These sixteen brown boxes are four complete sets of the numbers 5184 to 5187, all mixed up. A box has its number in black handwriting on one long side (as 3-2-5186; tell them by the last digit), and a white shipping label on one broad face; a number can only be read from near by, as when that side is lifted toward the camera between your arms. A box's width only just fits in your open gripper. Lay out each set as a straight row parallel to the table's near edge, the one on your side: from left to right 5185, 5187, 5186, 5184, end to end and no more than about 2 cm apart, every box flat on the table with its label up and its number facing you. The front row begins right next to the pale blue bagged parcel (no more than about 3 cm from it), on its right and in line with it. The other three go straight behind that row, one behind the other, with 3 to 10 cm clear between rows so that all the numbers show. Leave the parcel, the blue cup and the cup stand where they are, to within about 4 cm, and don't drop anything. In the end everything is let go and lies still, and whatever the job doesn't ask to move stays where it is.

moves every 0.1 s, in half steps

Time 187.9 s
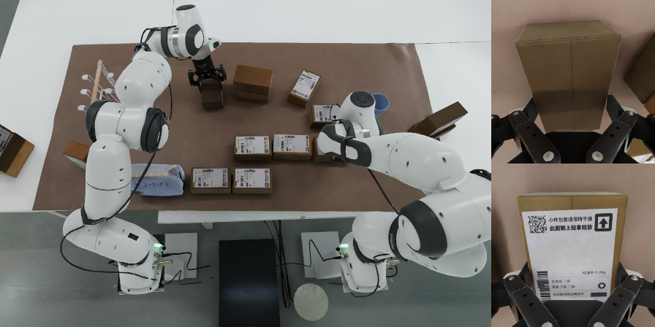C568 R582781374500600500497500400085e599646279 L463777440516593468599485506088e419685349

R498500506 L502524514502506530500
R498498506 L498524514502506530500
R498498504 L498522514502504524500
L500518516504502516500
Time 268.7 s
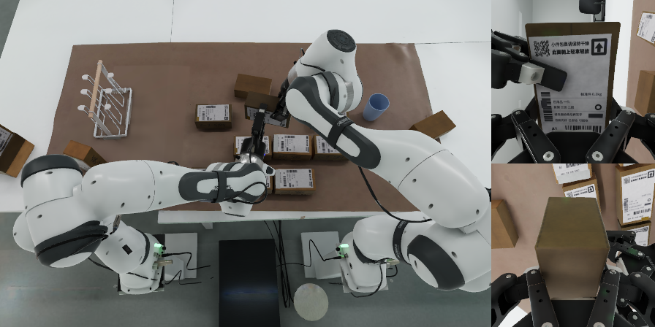C568 R520714379467594509474501403055e600648268 L514716383526493596502600506085e409647284

L500502500500500500460
L500502500500500500460
R500500500498500500534
R500498500498500500534
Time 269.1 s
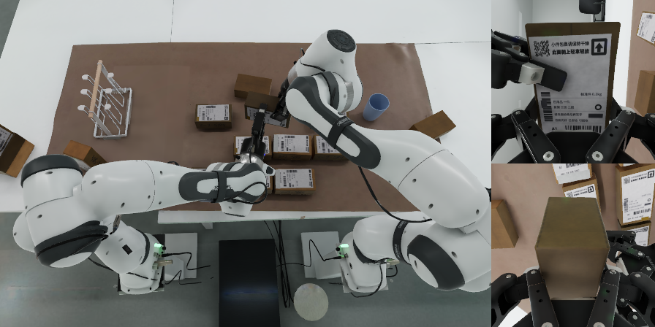C568 R520714379467594509474501403059e600648268 L514716383526493596502600506085e409647284

R502490498498500500534
R506484498500500500526
R512476500500500500514 L498492492
R520468500 L494486484
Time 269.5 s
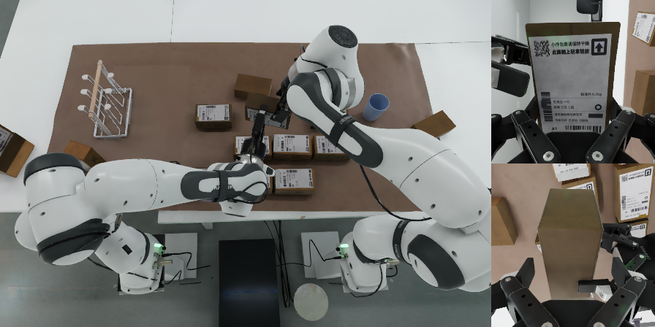C568 R520711379467594509475500403089e600648268 L514718383526495596501600505085e410647284

R530468506502496498500 L486492474498500500490
R538472514504490496500 L476498468492500500490
R548494531510480494500 L460508464482500502490
R557516547514472492500 L446512463474502502490
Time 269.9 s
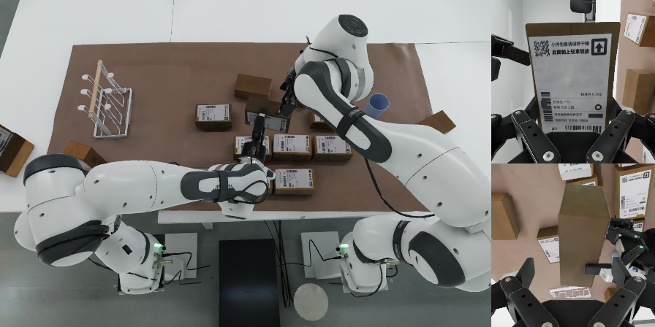C568 R524706381465593508480501402089e601647269 L513722381525501597501600498085e409647283

R559544563516466488500 L434510467468502502490
R557562573516464486500 L424506475466500502490
R549568573516466488500 L426502479470500502490
R545572579516466488500 L428506481470500502490
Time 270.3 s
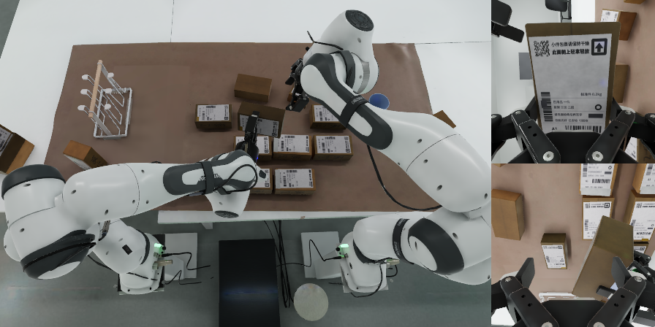C568 R531712389467594508498507400089e602647274 L507727379524520595498598480085e402647278

R545572581518466488500 L430512483468500502490
R545568577518466488500 L434514483468500502490
R545568577518466488500 L432514485468500502490
R547568579518464488500 L432512485466498502490
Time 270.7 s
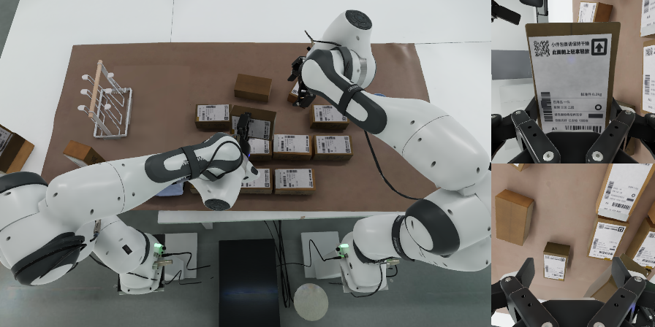C568 R536721398469595508515513402089e601646282 L500732379522538590496592462085e397647275

R545562575518466488500 L432510485468498502490
R545564579518464490500 L432508485468498502490
R545564581518462488500 L430506485468500500490
R543562577516464488500 L430506485468500500490
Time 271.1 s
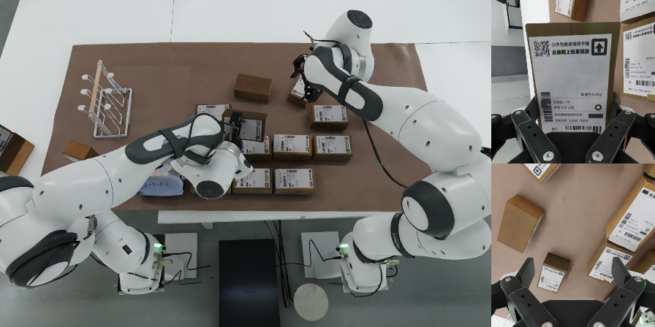C568 R542729408470595509532519407089e601646291 L493736379519555581494583445085e393647274

R543566579516464488500 L428504485468500500490
R541566582516462488500 L428504483468498500490
R541564578516464490500 L434504479470498500490
R541564580516464490500 L438504475468500498490
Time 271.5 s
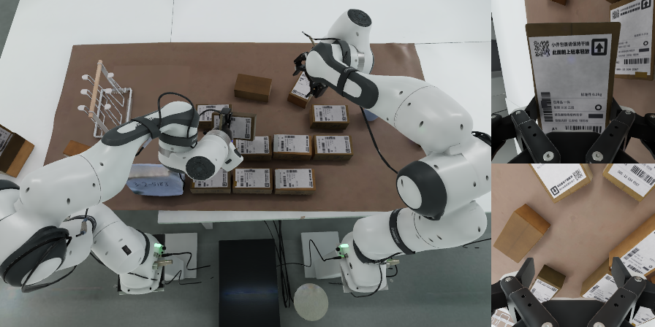C568 R547737418472595509549522416089e601648300 L483739381515569571493572431085e388648274

R543566579518462488500 L440506471468500498490
R541562578516464488500 L442506473468500498490
R541564578516462488500 L438508473468498500490
R541566580516462488500 L438508473466498502490
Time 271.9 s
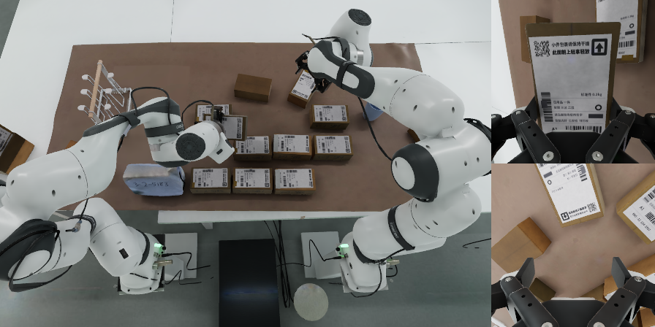C568 R553745427473596510564525427089e602650310 L476743381512581557493558419085e382648276

R541562578516462488500 L442508473468498502490
R539568576516464488500 L446512473464496502490
R539570576514464490500 L448514477462496502490
R531560564512470490500 L462508480468498500490
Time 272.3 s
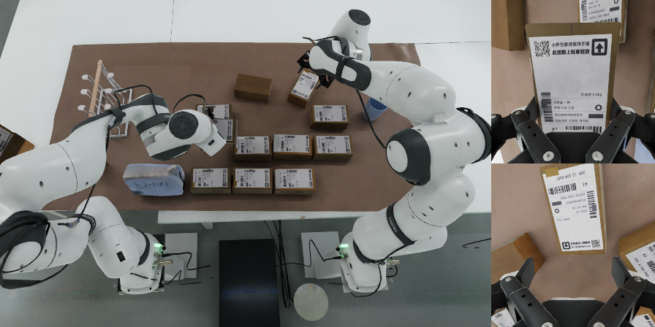C568 R558754436475596510576526440089e602654319 L467747379507591541494541409085e378649279

R527564558512472492500 L468518482464496502490
R523564552512476492500 L472528482460496502490
R516552538510482492500 L482522486468496502490
R514546528508486494500 L490532494470496502490
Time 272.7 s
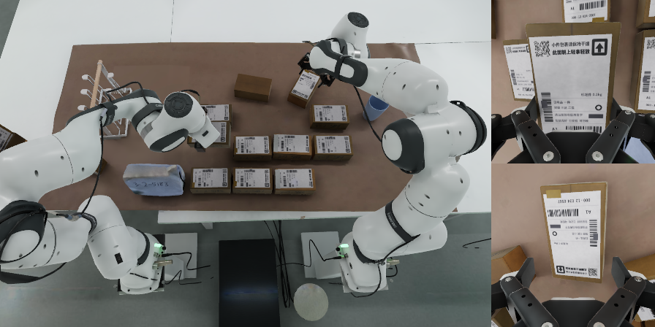C568 R561762442476596510582526448089e602657326 L461751377504597524496524403085e377649283

R510538520508490494500 L498536496472496504490
R508534516508492494500 L500540496472498504490
R508526512508494494500 L504528500480498504490
R506524510506494496500 L506524502484498504490
